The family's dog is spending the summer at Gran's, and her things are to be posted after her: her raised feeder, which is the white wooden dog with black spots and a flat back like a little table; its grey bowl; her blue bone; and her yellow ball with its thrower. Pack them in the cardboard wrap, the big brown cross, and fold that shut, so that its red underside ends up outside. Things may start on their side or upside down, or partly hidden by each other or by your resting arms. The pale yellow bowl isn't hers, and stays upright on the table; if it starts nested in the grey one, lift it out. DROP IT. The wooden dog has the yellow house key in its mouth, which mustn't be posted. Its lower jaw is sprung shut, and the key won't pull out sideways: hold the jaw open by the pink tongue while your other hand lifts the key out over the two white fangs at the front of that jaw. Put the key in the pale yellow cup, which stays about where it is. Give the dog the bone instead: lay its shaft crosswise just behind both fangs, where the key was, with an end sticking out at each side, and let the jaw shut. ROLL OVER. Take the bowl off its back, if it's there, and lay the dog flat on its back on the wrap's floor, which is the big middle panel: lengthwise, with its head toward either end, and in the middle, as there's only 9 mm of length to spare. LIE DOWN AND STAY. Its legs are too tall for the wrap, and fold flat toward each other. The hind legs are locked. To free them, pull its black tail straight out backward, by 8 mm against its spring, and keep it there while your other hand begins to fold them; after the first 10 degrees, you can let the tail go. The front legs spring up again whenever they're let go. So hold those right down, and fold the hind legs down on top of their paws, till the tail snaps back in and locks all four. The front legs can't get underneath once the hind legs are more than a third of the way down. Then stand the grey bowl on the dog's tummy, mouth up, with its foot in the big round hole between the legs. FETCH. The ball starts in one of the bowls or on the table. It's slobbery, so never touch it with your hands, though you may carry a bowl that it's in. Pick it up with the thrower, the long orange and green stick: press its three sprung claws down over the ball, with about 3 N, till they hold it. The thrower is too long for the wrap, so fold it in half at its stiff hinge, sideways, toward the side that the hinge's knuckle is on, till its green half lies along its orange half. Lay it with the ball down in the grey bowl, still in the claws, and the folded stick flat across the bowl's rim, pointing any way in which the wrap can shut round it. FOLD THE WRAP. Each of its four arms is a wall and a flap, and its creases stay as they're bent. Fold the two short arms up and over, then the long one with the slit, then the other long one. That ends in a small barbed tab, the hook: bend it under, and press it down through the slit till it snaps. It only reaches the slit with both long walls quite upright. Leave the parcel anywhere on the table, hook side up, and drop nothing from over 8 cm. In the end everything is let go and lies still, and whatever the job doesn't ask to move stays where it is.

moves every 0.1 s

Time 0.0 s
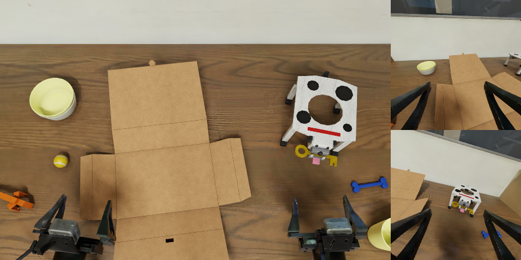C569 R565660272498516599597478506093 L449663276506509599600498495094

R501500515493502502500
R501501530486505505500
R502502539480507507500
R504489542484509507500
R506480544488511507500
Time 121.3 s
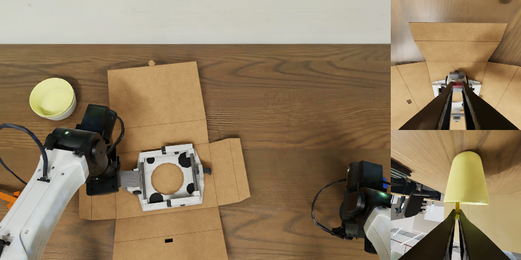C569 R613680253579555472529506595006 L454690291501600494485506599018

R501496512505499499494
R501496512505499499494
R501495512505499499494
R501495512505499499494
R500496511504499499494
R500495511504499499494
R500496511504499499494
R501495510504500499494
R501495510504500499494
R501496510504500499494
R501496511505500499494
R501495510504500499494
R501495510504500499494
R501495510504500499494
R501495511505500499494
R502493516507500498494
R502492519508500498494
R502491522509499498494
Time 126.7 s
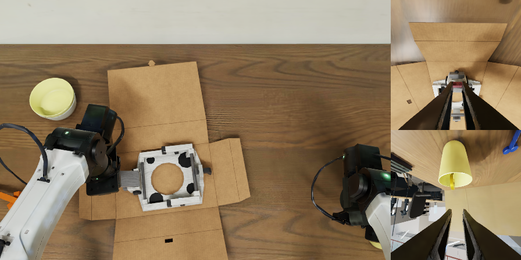C569 R609667259579555473536494593021 L454690291501600494485506599018

R496501506521520499500
R496504506521521500500
R496504507521521500500
R496504506521522500500
R496504507521522500500
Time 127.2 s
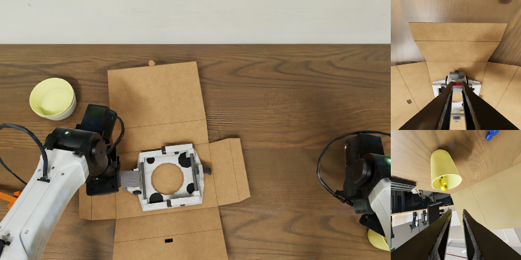C569 R609666263574559469555472578021 L454690291501600494485506599018

R496505507521522500500
R497505507521522500500
R497506507521522500525
R497506507521523500525
R497507507520523500512
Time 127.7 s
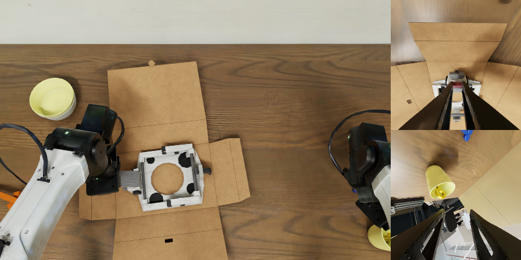C569 R608665267568565467570453553045 L454690291501600494485506599018

R497507507520523500500
R497507507520523501500
R497507508520523501500
R497508508520523501500
R496509508520522500500
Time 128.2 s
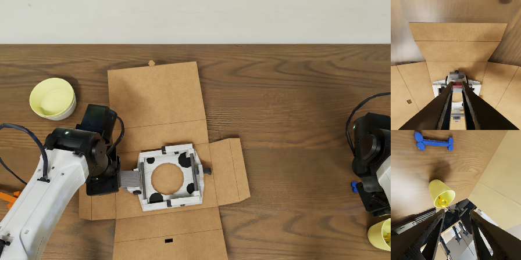C569 R609665271562572468579442521045 L454690291501600494485506599018

R496510508520522500500
R497509510520523500500
R497510511520523501500
R498511511520523501500
R497511511520523501500
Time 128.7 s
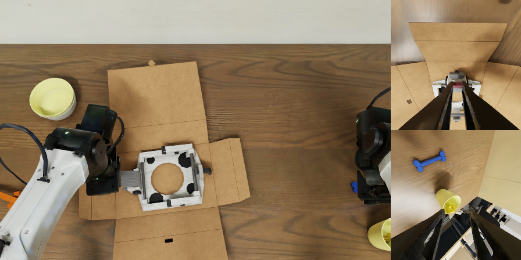C569 R608667275556577470578439487045 L454690291501600494485506599018

R498511512521523500500
R498512512521523500500
R498513512521523500500
R498513512520523501500
R498513511520523501500
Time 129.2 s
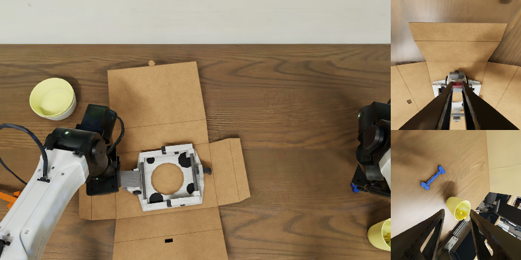C569 R608669279551583476569444454045 L454690291501600494485506599018

R498514511520522501500
R498515511520522500500
R497517509519522501500
R497520506518523501500
R497523503517523502500
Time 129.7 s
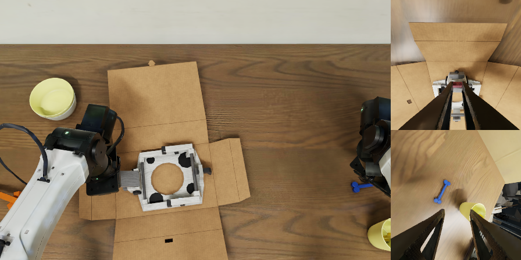C569 R609670285550586487554458427045 L454690291501600494485506599018

R496525501516523502500
R496526500516522502500
R497527500516522502500
R496527499516522502500
R496527498516522502500
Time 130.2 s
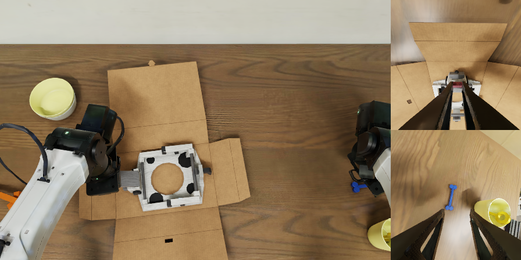C569 R609677288549587498530481406045 L454690291501600494485506599018

R496528497516522502500
R496528497516522502500
R496528496512518502500
R496528494507513502500
R496527493503509503500
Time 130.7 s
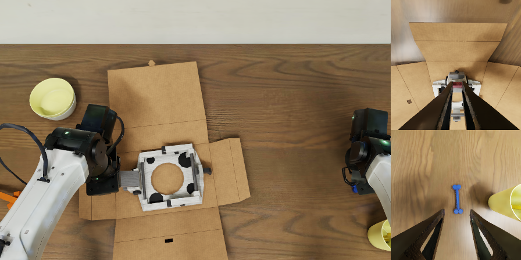C569 R609683289550586504508500400045 L454690291501600494485506599018

R497525492501507503500
R497522493501505502500
R497522493501504502500
R497522492500504502500
R497522491499504502500
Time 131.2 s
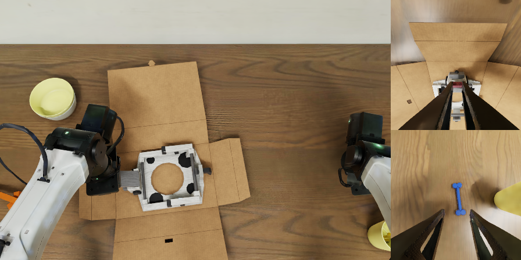C569 R609687290551586505503504400045 L454690291501600494485506599018

R497519491498503503500
R497516491498502502500
R497513492498501502500
R497513492498501502500
R497512492498501502500
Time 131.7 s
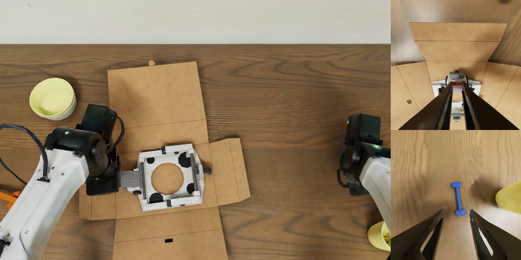C569 R609689290551586505501505400045 L454690291501600494485506599018

R497512492498501502500
R497512492497501502500
R497512492497501502500
R497512492497501502500
R497512492498501502500
R497511492498500502500
R497512492497500502500
R497511492497500502500
R497511493498501502500
R497511493498501502500
R497511493498500502500
R497511493497500502500
R497511492497500502500
R497511492498501502500
R497511493498501502500
R497511492497500502500
R497511492497500502500
R494520492497499502500
R493528492498499502500
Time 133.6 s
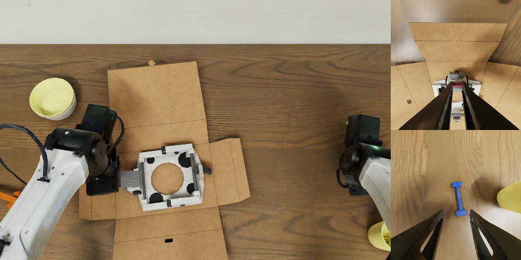C569 R609689290551586506501506400045 L454690291501600494485506599018

R491533491497498502500
R490532489495498503500
R490527490495498503500
R492523492496499502500
R493522492497499502500
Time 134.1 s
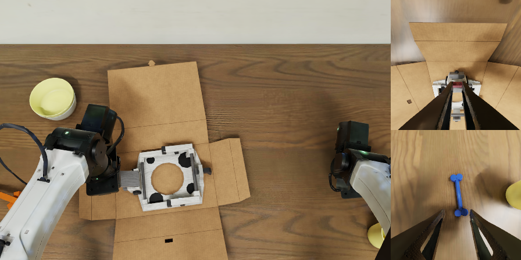C569 R608697290551586506502505400045 L454690291501600494485506599018

R494521491497499502500
R495521490497500502500
R495521491497500502500
R495519491497500502500
R495516490496500502500
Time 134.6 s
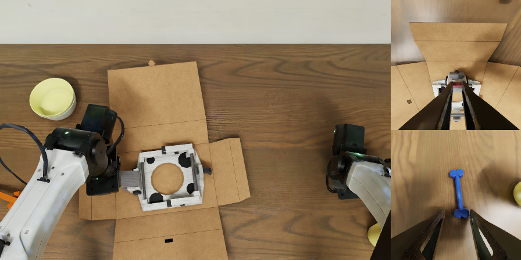C569 R608701290551586506503506400045 L454690291501600494485506599018

R495513490497499502500
R495512491497499502500
R495511491497500502500
R495511491497500502500
R495510492497500502500
R495511492497500502500
R495510492497500502500
R495510492497499502500
R495510492497499502500
R495510491497500502500
R495510491497500502500
R495510492497500502500
R495510492497500502500
R493515489496499503500
R492518486495499504500
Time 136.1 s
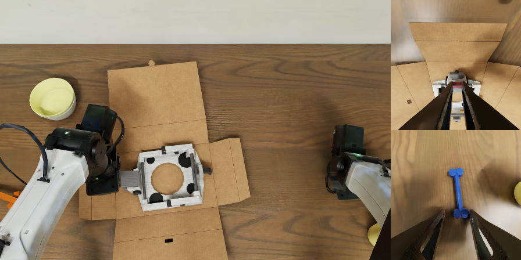C569 R608701289551586506503505400045 L454690291501600494485506599018

R491520484494499504500
R491520485495499504500
R491519486495499504500
R493514490496499504500
R496509494498500503500
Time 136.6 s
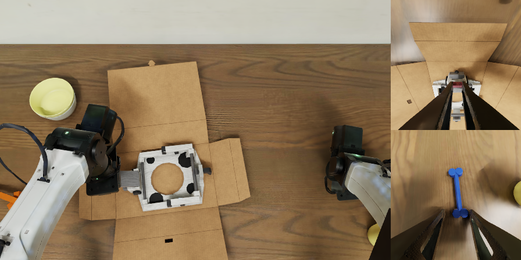C569 R608701289551586506503505400045 L454690291501600494485506599018

R496509494498500503500
R496509494498500503500
R496509494498500503500
R496509494498500503500
R496509494498500503500
R496509494498500503500
R496509494498500503500
R496509495498500503500
R496508495498500502500
R496508495498500502500
R496508494498500502500
R497508494498500502500
R497508494497500502500
R497508494497500502500
R497508494498500502500
R497508495498500502500
R496508494498500502500
R494513491496499503500
R493516488495499504500
R491519486494499505500
R491519486494499506500
R491519487494499506500
R491519487494499506500
R494513491496500504500
R496507495498500503500
R496508495498500503500
R496508495498500503500
R496508495498500503500
R496508495498499503500
R495508495498499503500
R495508495497499503500
R495508495498500503500
R496508495498500503500
R496508495498500503500
R496508495498500503500
R495508495498499503500
R495508495498499503500
R495508495498500503500
R493513492496500505500
R491517490495500506500
R490519489495499507500
R490519489495499507500
R490519489495499507500
R490519489495499507500
R493513493497500505500
R496507496498500503500
R496508496498500503500
R496508496498499503500
R495508496498499503500
R495508495498499503500
R495508495498500503500
R496508495498500503500
R496508495498500503500
R496508495498499503500
R495508495498499503500
R495508495498499503500
R495508495498500503500
R495508495498500503500
R496508495498500503500
R497504495498501503500
R498500495498502503500
